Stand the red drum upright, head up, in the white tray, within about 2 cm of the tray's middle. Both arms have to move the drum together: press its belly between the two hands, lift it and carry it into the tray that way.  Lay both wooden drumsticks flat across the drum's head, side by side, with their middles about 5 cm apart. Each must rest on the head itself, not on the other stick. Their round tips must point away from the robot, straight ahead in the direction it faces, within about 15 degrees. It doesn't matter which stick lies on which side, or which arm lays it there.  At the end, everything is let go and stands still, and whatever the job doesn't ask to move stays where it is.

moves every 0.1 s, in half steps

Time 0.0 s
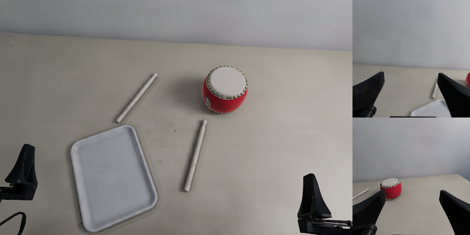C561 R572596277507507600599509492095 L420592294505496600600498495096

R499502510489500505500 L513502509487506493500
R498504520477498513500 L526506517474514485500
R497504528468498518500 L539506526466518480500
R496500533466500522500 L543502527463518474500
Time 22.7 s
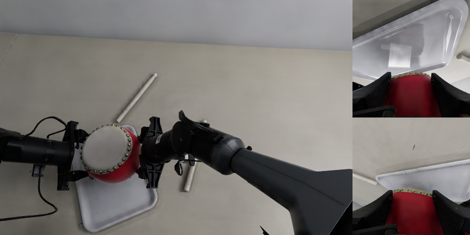C561 R476636301445582513499515401068 L447641302563576513498485599070

R456500489508494499500 L474488465495498489500
R459502490508494499500 L476490466495498489500
R465502494508494499500 L481490470495498489500
R474500501510494499500 L489488475494498487500
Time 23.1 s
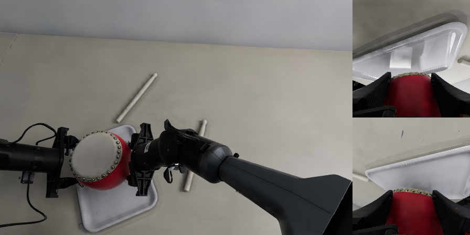C561 R471637297445583512499514401068 L442642298563577513499485599070

R481506508510494499500 L498492480494496487500
R485510512510494499500 L502496484494496487500
R487514513510494499500 L504502485494496487500
R488514515510494501500 L507504487492496485500
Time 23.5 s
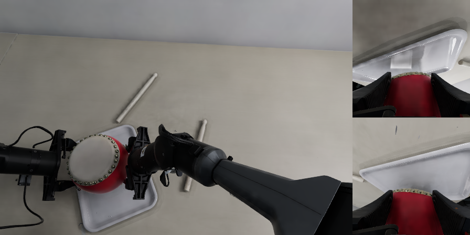C561 R469639296445583511500513401068 L440643297562577513500484599070

R488514517512494501500 L507506487492494485500
R490514517512494501500 L508504485492494485500
R492508517512494501500 L510500485492494485500
R494504517510494501500 L514494484490494485500
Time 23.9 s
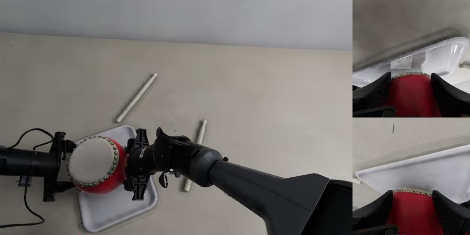C561 R468641296445583512500514401068 L439645297562577513500483599070

R496500517510496499500 L515490486490494485500
R496498517510496499500 L515490486490494483500
R496498517510496499500 L517488486490494483500
R496498517510494499500 L517488486490494483500
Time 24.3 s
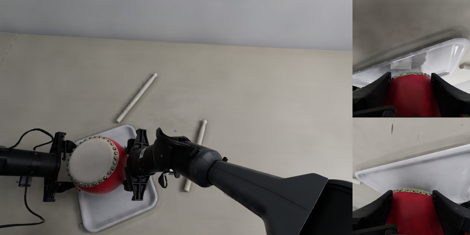C561 R468641296445583512499513401068 L439645297562577513500483599070

R496498517512494499500 L517488486492494483500
R496498517512494499500 L517488486492494485500
R496498517512494499500 L517488486492494485500
R496498517510494499500 L517488486490494483500
R496498517510494499500 L517488486490496483500
R498498516510494499500 L517486486490496483500
R498498516510494499500 L517486486492496483500
R500504520512494499500 L519494490492496483500
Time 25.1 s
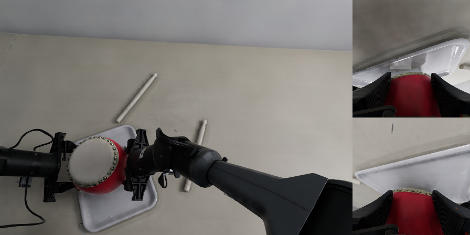C561 R468641296445583512499514401068 L439646297562577513500483599070

R504512522512494499500 L523500491492496483500
R505516524512494499500 L525504493492496485500
R507518525510494499500 L525506493490494485500
R507516523510494499500 L525504491490494485500
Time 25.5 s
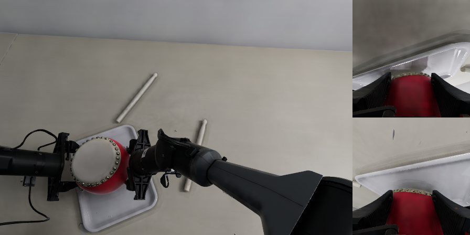C561 R469644297445583512499514401068 L440648297562577513500483599070

R506514521510494499500 L525502491490494483500
R504512520510494499500 L523500489492496483500
R502512520510494499500 L521498490492496483500
R502510518510494499500 L519496488492496485500
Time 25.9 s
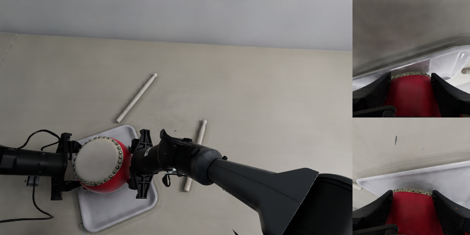C561 R470645298444582513499515401068 L441650298563577514499484599070

R500512514508494497500 L517498486492496485500
R499512512508494497500 L516498484492498487500
R499514512508494497500 L516500484492498487500
R499512510508494497500 L514500484491498487500
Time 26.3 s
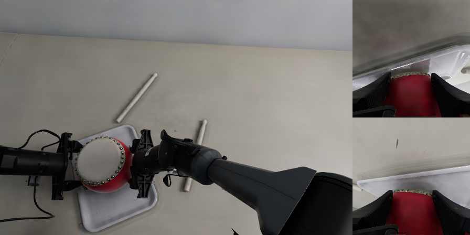C561 R470646298445582514499516401068 L441650298563576514498483599070

R499512510506494499500 L512502483491498487500
R501510510506494499500 L510502483491498487500
R501510510506494499500 L508502483491498489500
R501510510506494497500 L508504483491498489500
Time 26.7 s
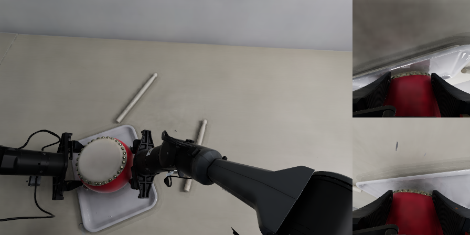C561 R471647298444582514499516401068 L441650298564575514498483599070

R501512510506494497500 L506504483491498489500
R501512510506494497500 L506504483491498491500
R501510510506494497500 L506504483491498491500
R501508508506496497500 L506504483491498491500
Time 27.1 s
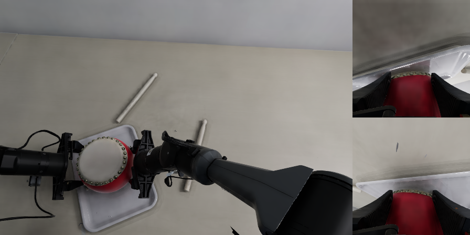C561 R471648298444582514500517401068 L441650298564575514498483599070

R501508508506496497500 L506504483491498491500
R501508508504496498500 L506504483491498491500
R501508508504496498500 L506504483491498491500
R501508508504494498500 L506504483491498491500
R501508510504494498500 L506504483491498491500
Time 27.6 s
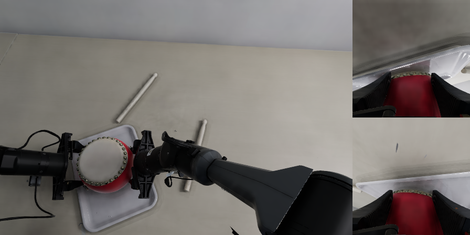C561 R471648298444582514500517401068 L441650298564575514498483599070

R501508508504494498500 L506504483491498491500
R501508508504496498500 L506504483491498491500
R501506508504496498500 L506504483491498491500
R501506508504496498500 L506504483491498491500
R501508508504496498500 L506504483491498491500
R500504504502498498500 L506504483493498491500
R500500500500500500500 L506504485493498493500
R502500500 L504504485493498493500
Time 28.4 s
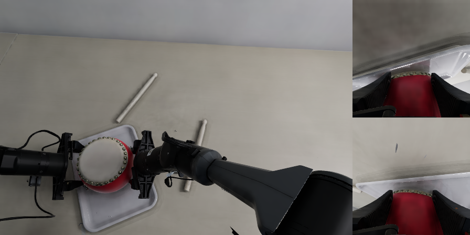C561 R471648298444582514499516401068 L441650298565575514498483599070

R502502502 L505504487493498493500
L503504488493498495500
R502500504 L503504488493498495500
R503498506504496498500 L501504490493498495500
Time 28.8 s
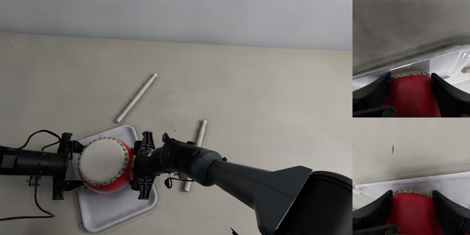C561 R471648298444582514498515401068 L441650298565575514498483599070

R503498506504496498500 L501504490495498494500
R503500506 L499504492496498496500
R503500506504494500500 L497504492
R505500506504494500500 L497504492
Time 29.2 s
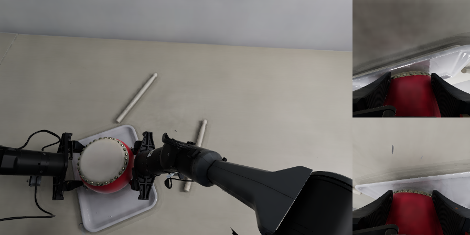C561 R471648298444582514497515401068 L441650298565575514498483599070

R505498506504494500500 L497502494
R505498506504494498500 L495502494498500498500
R505500506504494498500 L495502494
R505498506504496498500 L494502497
R505498506504494498500 L494502497
R505498508504494498500 L494502497
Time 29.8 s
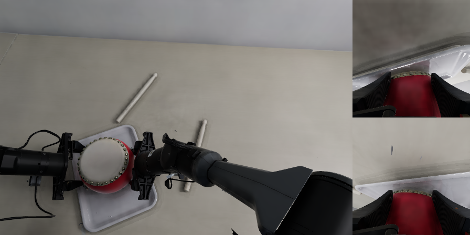C561 R471648298444582514497515401068 L442650298565575514498483599070

R505500508504494498500 L492502499
R507500505504494498500 L492504497
R507500507504494498500 L492502499
R507500507504494498500 L492502497
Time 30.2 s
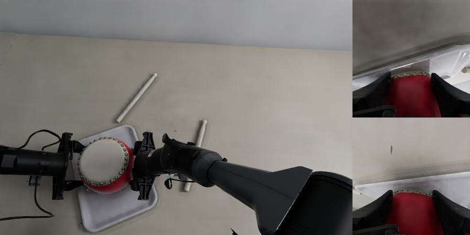C561 R471648297444582514497515401068 L441650298565575514499483599070

R507500507504494498500 L492502497
R507500507504494498500 L492504497
R509500507504494498500 L492504497
R509500507504494498500 L492504497
R507500507504496498500 L492504497
R507500507504496500500 L492504497
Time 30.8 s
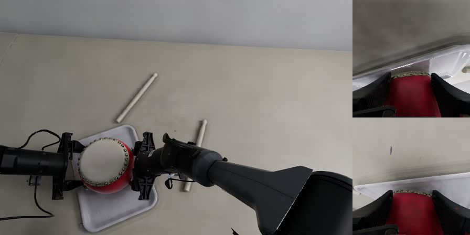C561 R471648297444582513498515401068 L441650298565575514498483599070

R507500507 L492504497
R507500509 L492504497
R507500509 L494502497
R507500509 L496502498
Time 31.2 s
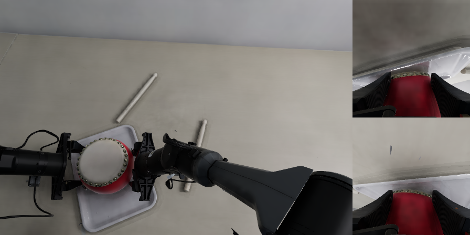C561 R471648297444582513500515401068 L441650298566574514497484599070

R507500511 L496502498
R507500511 L496502498
R507500511 L498502498
R507500511 L498502498
R507500511 L498502498
R507500511 L498502498
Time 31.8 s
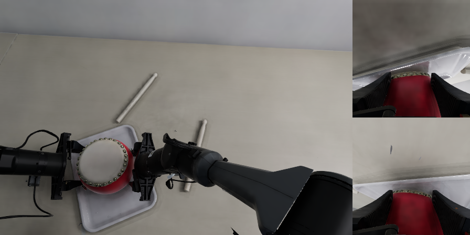C561 R471648297444582512501516401068 L441650298566574513498484599070

R507498511 L498502498
R507500511 L498502498
R505500509 L498502498
R505500511 L498502498
R507500507 L496502498
R507500505 L496502498
R506502503500500500500 L494502499
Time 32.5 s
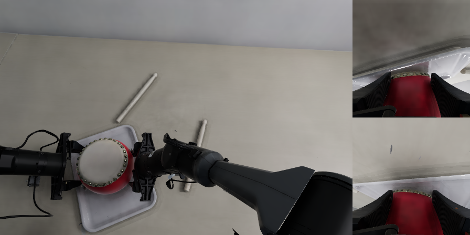C561 R471648296443581512502516401068 L441650298566574514497484599070

R506504501 L494502499
R506504503 L494502499
R507504505 L496502500
R507504507
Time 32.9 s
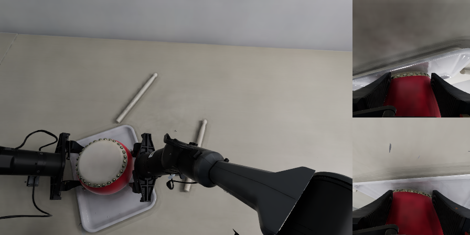C561 R471648296443581512503516401068 L440650298566574513497484599070

R507506507
R507504507
R509504507
R509506507
R509506507
R507504507
R509506507
R509506507
R509506507 L498500498
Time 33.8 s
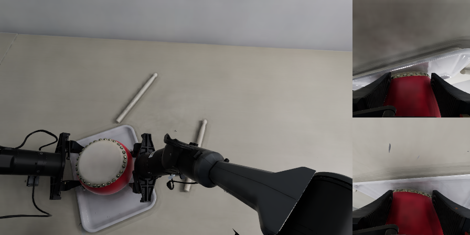C561 R471648296443581511503516401068 L440650298566574513497485599070

R509506509
R509504509
R509504509
R509504509
R509506509
R509506509
R509504509
R509504509
R509504509
R507506509
R507506509
R507504507
R507504507
R507504507
R507504509
R507504509
R507504509
R505504508
R505504508
R507504507
R507504509
R507504507 L498500500
R506504503500502500500 L496502500
R506502501 L494502501
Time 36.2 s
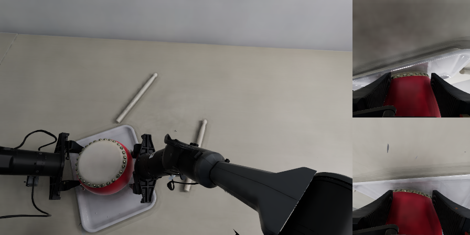C561 R471648295443581511503515401068 L440649298566574514497484599070

R506502503500500500500 L494502499
R504502504 L496502498
R505502506
R505502508
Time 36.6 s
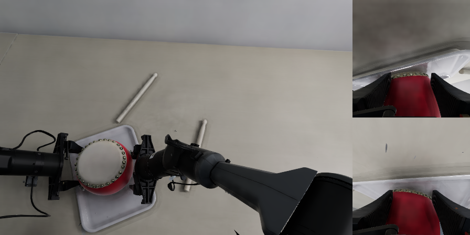C561 R471648294442581510505515401068 L439649298566574514497484599070

R505502508
R505502506
R505502508
R505502508
R505502508
R505502508
R505502508
R505502508
R507502507
R505502508
R505502508
R505502508 L498502500
R505502508
R505502508
R505502508
R505502506
R502502504
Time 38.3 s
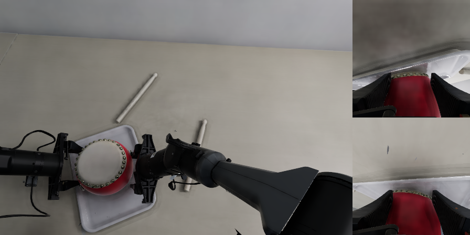C561 R472648295442581510504515401068 L439649298566573514497484599070

hold
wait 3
R506496501 L492496501
R512492501 L488490499
R516480502 L482478500
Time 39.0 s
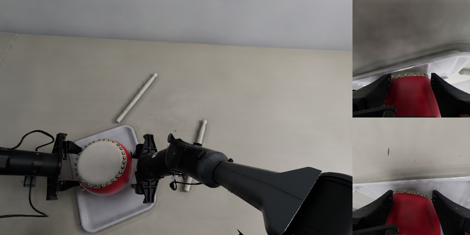C561 R473647295442581510503515401068 L438649298566574513497485599070

R520468502 L480466500
R526440501502496496500 L478444504518500496500
R534418498503492494500 L481426506531500491500
R554420496510482485500 L487414506539510492494
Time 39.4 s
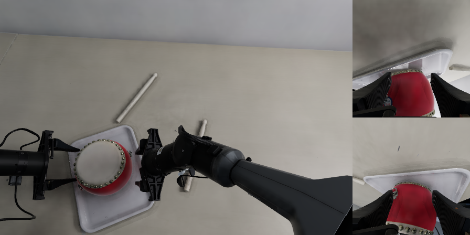C561 R478638295444582510506516402068 L431644299563575520498476597069

R568428496518474478500 L498412498538520496494
R580448495519470474500 L509412493534528500494
R586462495519470474500 L513410494531530505500
R568478495514478480500 L516424498524524501500
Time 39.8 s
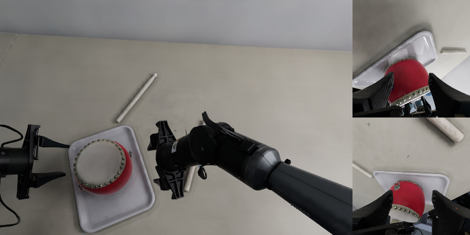C561 R489628294452587510523524406068 L429633299562574525512459590062

R572484492514476478500 L524424497522524502500
R577484489515472476500 L532422498523526504500
R566486493514476480500 L534430498520522502500
R572484492514474478500 L554438498518524500494
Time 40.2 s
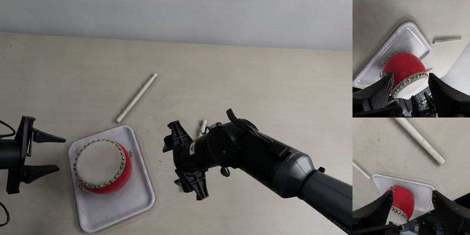C561 R500625293459591511537527411068 L430625300561575527525450583061

R578482491515474476500 L570442498520528500494
R568484495514476480500 L566450499516526498500
R572484494516476478500 L577460502510526503500
R578482491515472476500 L587470504507528507500
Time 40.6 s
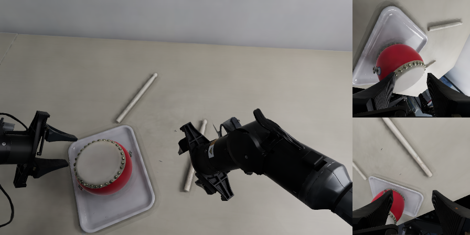C561 R511622291467593513551529419068 L440620301561576523540446574056

R566484493514476478500 L579476503503522508500
R572482494516476478500 L577478502501524510493
R578482493515474476500 L583482501500526514493
R568484496514476480500 L572484500499524510500
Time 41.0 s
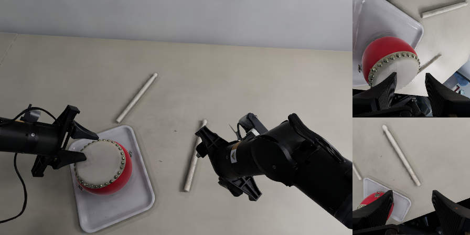C561 R522618290475595517564529429068 L451619303556581516556449565050

R572482496514474478500 L572488498497524512500
R578480493515474476500 L576488498498526514500
R568482495514478478500 L568488495497522512500
R572482494515476476500 L568488495498522514493
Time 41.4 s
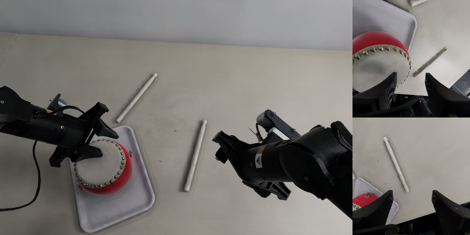C561 R532615289482596521575527440068 L461619304549587509569455556048

R578480495515472476500 L572490494498526516493
R568482496514476478500 L564490493498522514500
R572480494513476476500 L563490491498522514500
R578478493515474476500 L567490491496524519500
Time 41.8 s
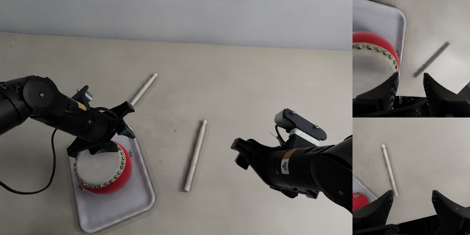C561 R543611288488596527585524453068 L471619306541591506580461545044

R568482495514476478500 L559490487496522515500
R572480496513474476500 L559490485496524517494
R578478495515474474500 L561492483494526521494
R568482496514478478500 L554492482494522517500
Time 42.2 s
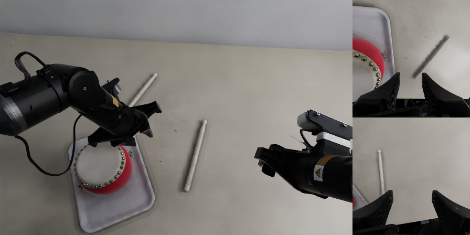C561 R554608287494594534592518466068 L481619308532595502590469532038

R572480494513476476500 L554498482498524516500
R576478494513472476500 L559502483500528516500
R566480495512476479500 L552502482500524514500
R568478495513474476500 L553508484504526514500
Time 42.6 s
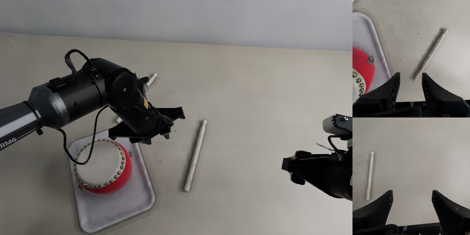C561 R566605286501592540597509479068 L491621309524597502595476517038

R572476494513474476500 L557514486506528513500
R560480495512476481500 L547510485503524512500
R532486500509484489500 L551518486506528513500
R511492505506492495500 L557524488508532515500
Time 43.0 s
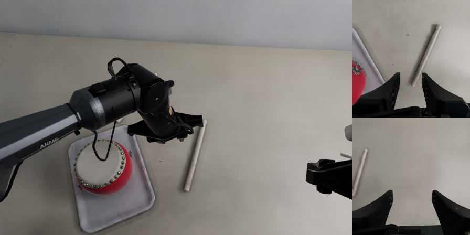C561 R574602284504590544600501490068 L499626310518598504598482502038

R503494508506498497500 L543516485503524512500
R503496508 L540516483503524512500
R503496508 L537512486503522512500
R501494508 L539512488505524511500
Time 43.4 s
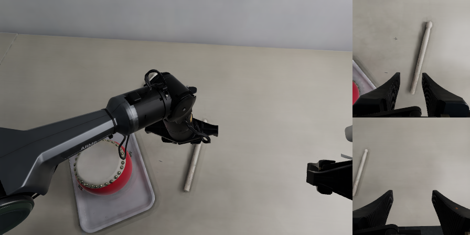C561 R574602284504589545600501491068 L507631311513599507598488487038

R501494508 L526506483501516510500
R501494508 L520502482501514508500
R501494508 L518500484501512508500
R501494508 L518498484501512508500
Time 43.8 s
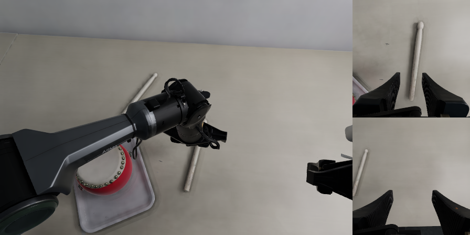C561 R574602284504589545600501491068 L512634312510599510597492478038

R501494506 L516498482499510508500
R502496504 L512496483499508506500
R502498504 L510494483499508506500
L510494483499508506500
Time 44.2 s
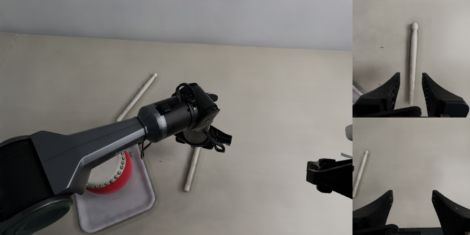C561 R574602285504589546600501491068 L514636312509599512596495473038

L512494481499506506500
L506492479496504504500
L502488480496502504500
L498486480
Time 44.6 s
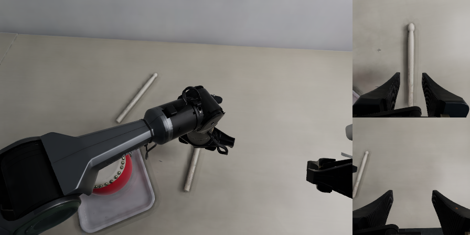C561 R574602285504588547600501491068 L516637312508599513595496470038

L498484480
L496484480
L496484480494498503500
L496486480494498503500
L496486480494498503500
L498486480
L498484480
L496484480
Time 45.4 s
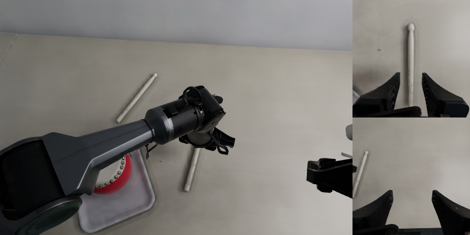C561 R575602285504588547600500491068 L516637312507599513595497470038

L496484480
L496484480
L496486480
L496486480
L496486480
L496486480
L496486480
L498486482
